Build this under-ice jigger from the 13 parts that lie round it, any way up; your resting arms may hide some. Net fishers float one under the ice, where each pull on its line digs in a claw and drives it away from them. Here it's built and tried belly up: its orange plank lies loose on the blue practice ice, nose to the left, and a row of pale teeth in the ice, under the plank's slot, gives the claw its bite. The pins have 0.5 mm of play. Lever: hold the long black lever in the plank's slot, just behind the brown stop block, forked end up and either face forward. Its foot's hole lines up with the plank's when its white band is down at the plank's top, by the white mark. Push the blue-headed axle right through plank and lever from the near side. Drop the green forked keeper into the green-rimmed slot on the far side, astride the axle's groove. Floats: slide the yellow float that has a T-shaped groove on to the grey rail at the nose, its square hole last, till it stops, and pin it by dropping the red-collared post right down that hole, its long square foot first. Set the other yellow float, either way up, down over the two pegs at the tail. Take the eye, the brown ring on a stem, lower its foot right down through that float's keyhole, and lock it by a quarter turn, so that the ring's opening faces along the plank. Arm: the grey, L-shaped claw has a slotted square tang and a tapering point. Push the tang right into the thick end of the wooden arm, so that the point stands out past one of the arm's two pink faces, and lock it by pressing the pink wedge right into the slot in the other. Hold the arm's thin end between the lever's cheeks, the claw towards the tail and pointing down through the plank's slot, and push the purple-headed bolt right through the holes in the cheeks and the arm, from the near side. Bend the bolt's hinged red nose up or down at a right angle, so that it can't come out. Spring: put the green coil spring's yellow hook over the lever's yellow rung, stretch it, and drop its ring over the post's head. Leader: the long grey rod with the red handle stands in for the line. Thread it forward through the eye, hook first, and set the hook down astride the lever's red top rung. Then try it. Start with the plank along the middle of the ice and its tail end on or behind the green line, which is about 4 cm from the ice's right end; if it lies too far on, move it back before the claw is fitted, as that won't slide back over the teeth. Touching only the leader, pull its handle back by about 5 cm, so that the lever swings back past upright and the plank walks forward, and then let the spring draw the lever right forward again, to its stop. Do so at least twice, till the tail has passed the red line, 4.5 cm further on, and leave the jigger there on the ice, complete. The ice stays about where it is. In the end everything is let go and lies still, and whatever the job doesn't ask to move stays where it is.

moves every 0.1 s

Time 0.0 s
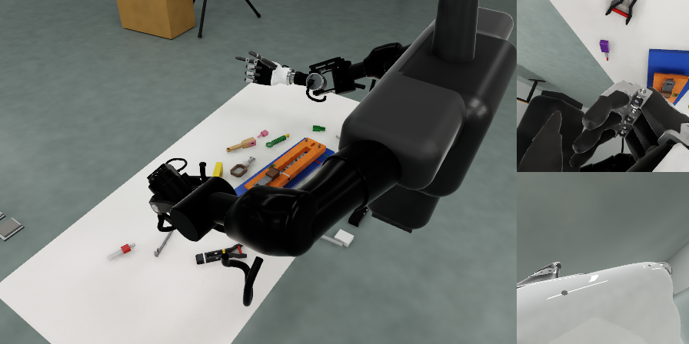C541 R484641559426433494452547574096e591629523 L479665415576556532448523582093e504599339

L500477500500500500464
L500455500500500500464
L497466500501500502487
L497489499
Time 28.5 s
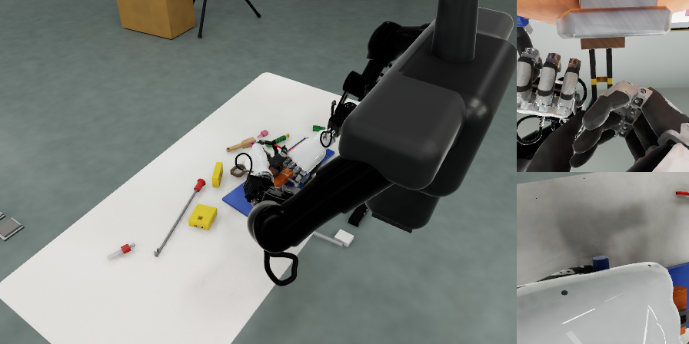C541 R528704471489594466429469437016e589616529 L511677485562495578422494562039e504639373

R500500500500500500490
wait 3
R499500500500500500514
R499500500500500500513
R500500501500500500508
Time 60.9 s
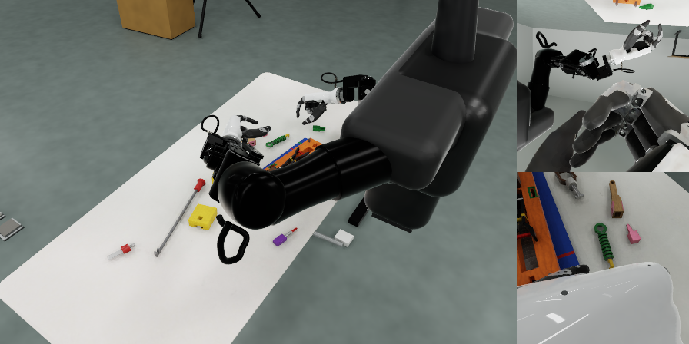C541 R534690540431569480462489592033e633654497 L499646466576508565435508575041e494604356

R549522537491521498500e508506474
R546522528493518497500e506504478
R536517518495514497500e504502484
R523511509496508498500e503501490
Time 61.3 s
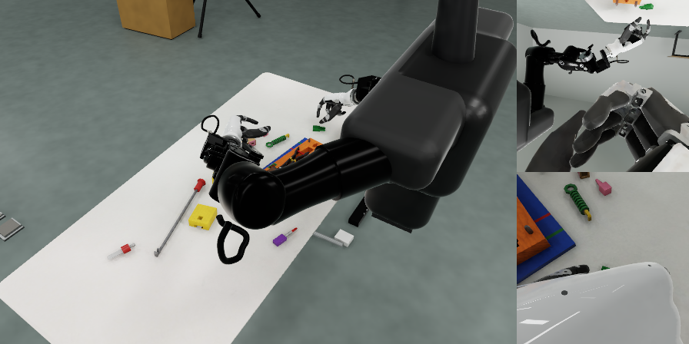C541 R550697551430570490484499599033e635655489 L499646466576508565435508575042e494604356

R509505503498503500500e501500496
R503502500
hold
hold
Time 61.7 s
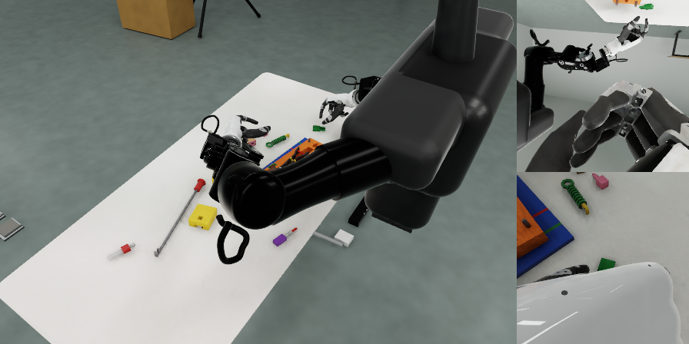C541 R552698551429570490486500599033e636656488 L499646466576508565435508575042e494604356

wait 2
R497507500
R495513501
R496514500
R496510500e501498509
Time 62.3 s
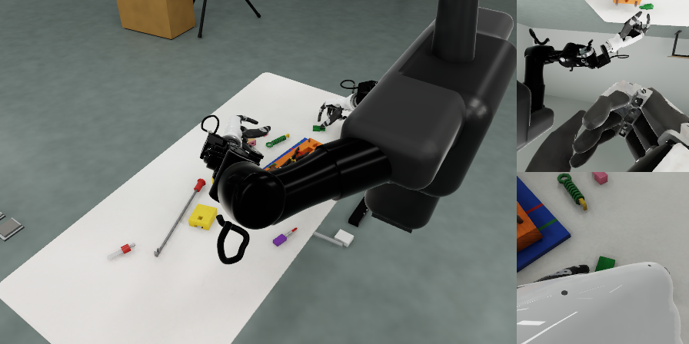C541 R550702551429570490486500599033e635656489 L499646466576508565435508575042e494604356

R496509500e502497510
R499508502
R498507501
R497506500
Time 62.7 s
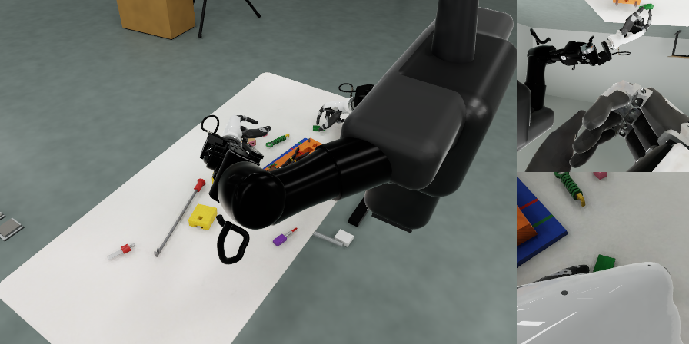C541 R549705552429570490486500599033e635655491 L499646466576508565435508575042e494604356

R497506500
R498506500e501498508
R499503500e502498508
hold
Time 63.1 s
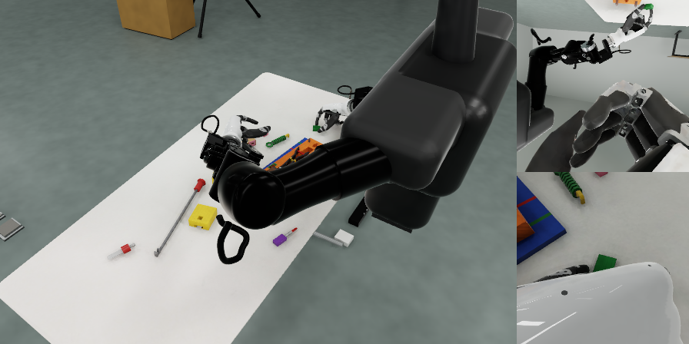C541 R549707552429570490486500599033e635655493 L499646466576508565435508575042e494604356

hold
hold
hold
R500500500500499499463
R500500500500499499463
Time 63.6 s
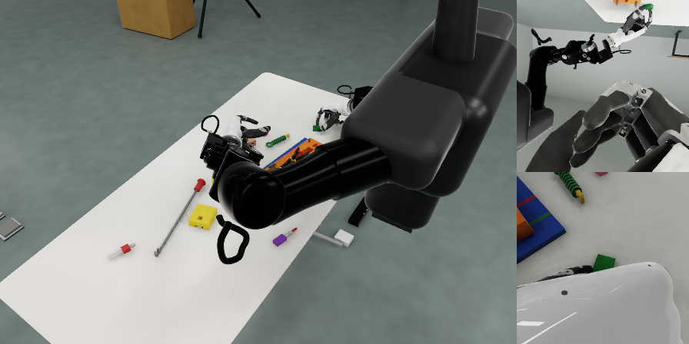C541 R549707552430570490486500599022e635655493 L499646466576508565435508575042e494604356

R500500500500500500483
R500500500500500500483
R500500500500500500483
R500500499
R500500499
R500500500
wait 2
R500488500
R500475500
R499481502
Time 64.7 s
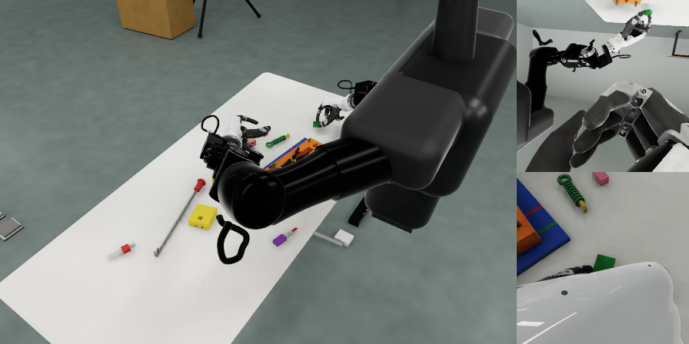C541 R548701552430570490486500599022e636654493 L499646466576508565435508575042e494604356

R500494502
hold
hold
R492496493501496501490e499500501
R469485470503486503490e496500502
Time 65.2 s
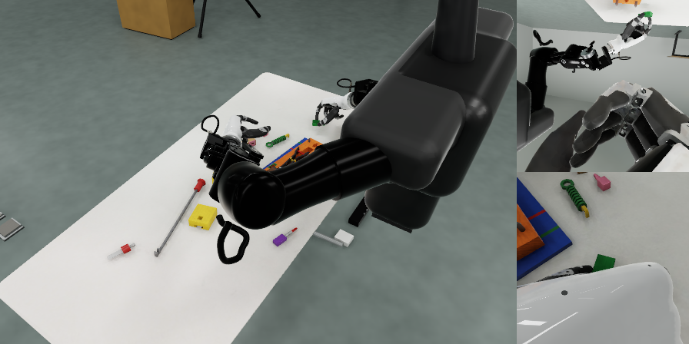C541 R546699549430570487481499598022e635654494 L499646466576508565435508575042e494604356

R444470439507474505490e492501504
R430456410509464508490e489501506
R434449389509459510490e487501507
R450448381509460512490e487501507
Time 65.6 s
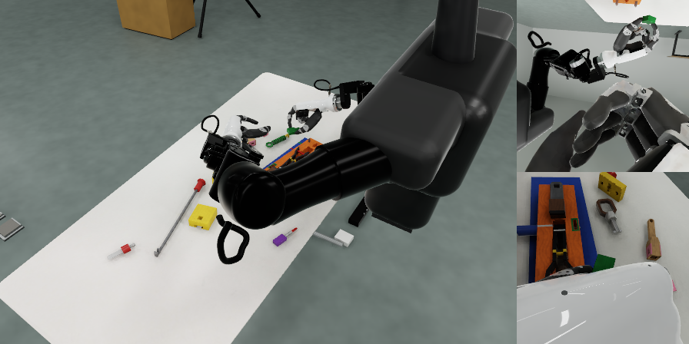C541 R521682510436566461437483575022e631655496 L499646466576508565435508575042e494604356

R470452388508464511490e488500506
R487461407507470509490e490500504
R496475443504482507490e494500503
R499490476501493503490e497500501
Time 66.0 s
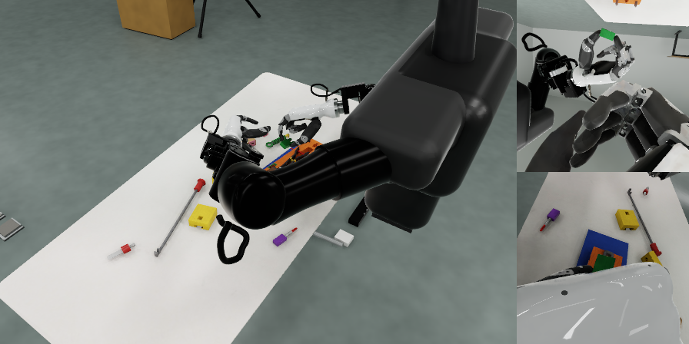C541 R517670479445563444417470548022e628655497 L499646466576508565435508575042e494604356

R499497496
R499498500
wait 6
L500501502500498498500e500503501
L500504508500494492500e500511502
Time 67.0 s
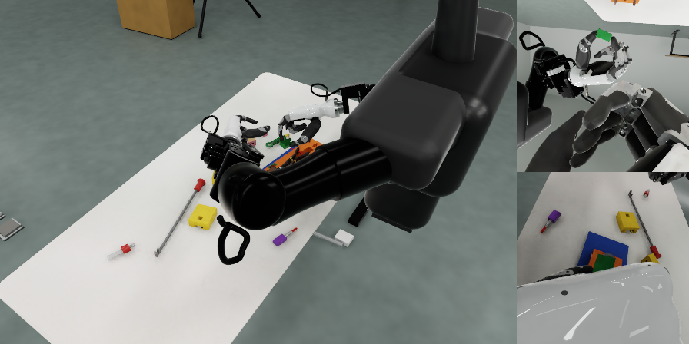C541 R516669479445563444417470547022e628655498 L498646467574506567433510573042e494605356

L501510513498489483500e502521503
L504520514496485474500e504531503
L508529512493482467500e508538501
L514537508490481460500e514543499
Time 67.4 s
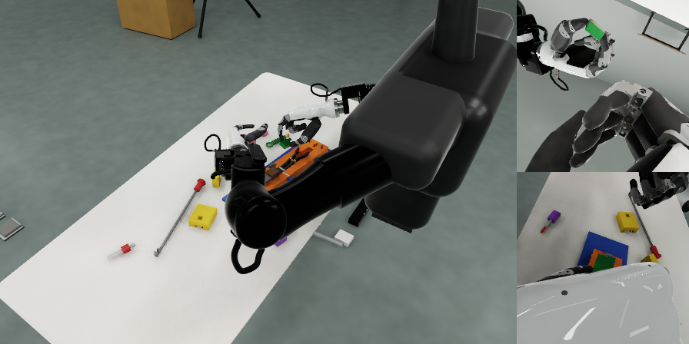C541 R516669479445563444417470547022e628655498 L497652473553486584427542554042e497617356

L522542501488482456500e519545497
L530543495487485454500e524543494
L535538492488488455500e526539493
L536530491490491460500e526533493
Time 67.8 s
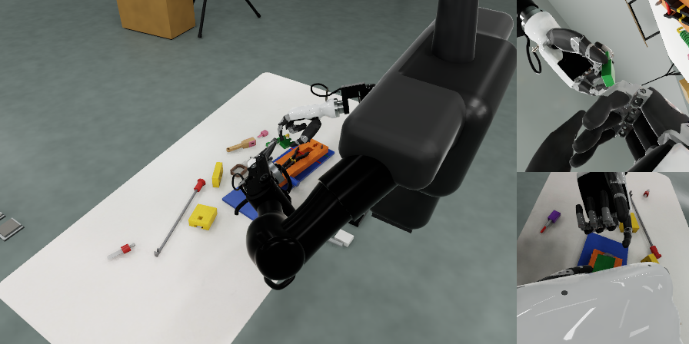C541 R516669479445563444417470547022e628655498 L507666471520478595459587529042e505632354

L532520491493494469500e522524494
L522512494496497481500e515514496
L510505498499499492500e507506499
L503501500
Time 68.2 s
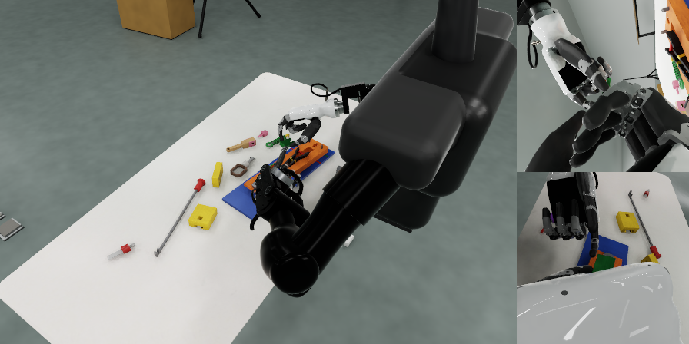C541 R516669479445563444417470547022e628655498 L514670469511479597480595523042e510637352

hold
hold
hold
hold
L500499505500500500490
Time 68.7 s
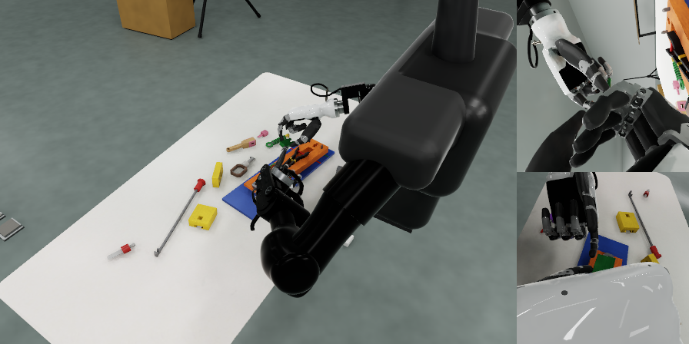C541 R516669479445563444417470547022e628655498 L514670469511479597480595523042e510638353

L500498509499500500490
L501498510
L502498509
L501499507e492496507
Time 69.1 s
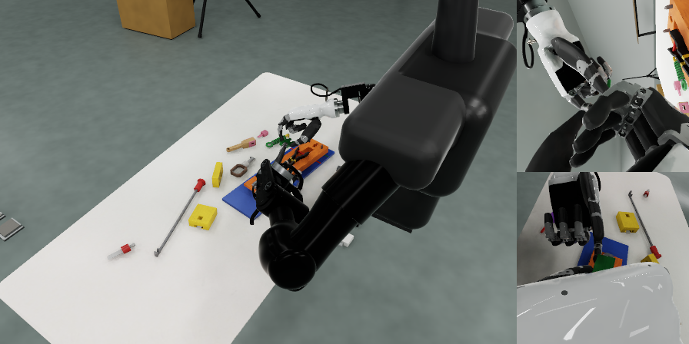C541 R516669479445563444417470547022e628655498 L514670473511479597481596522039e509639356

L501499507e491495507
L497498506499499501500
L499499505
L502499505
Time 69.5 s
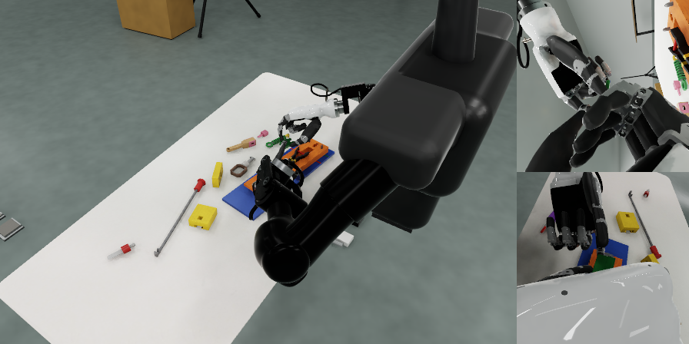C541 R516669479445563444417470547022e628655498 L514670475510480598480596521039e507638358

L502499505
L501500505
L501500504
L501500504e494496505
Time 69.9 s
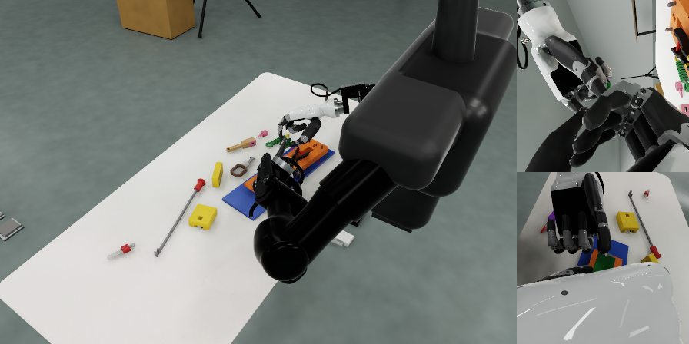C541 R516669479445563444417470547022e628655498 L515669476510480598481596521039e507638359

L501500504e494495505
L497498505
L498500504
L501500504
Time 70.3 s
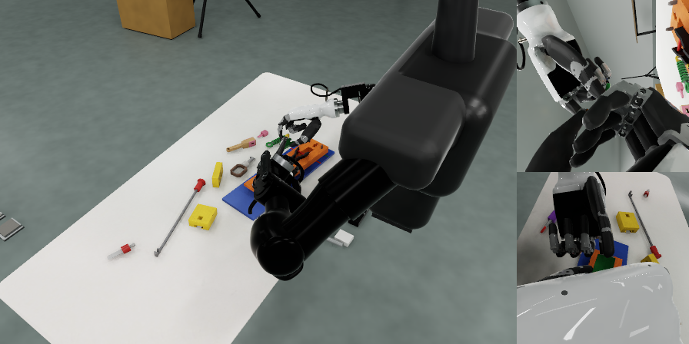C541 R516669479445563444417470547022e628655498 L514669478510480598480596521039e505637361

L501500504
L501500504
L501501503
hold
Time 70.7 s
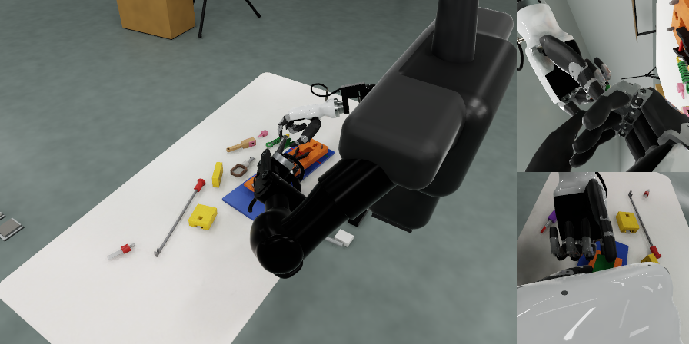C541 R516669479445563444417470547022e628655498 L514669479510480597480596521039e505638362

hold
hold
hold
L500500500500500501465
L500500500500500501465
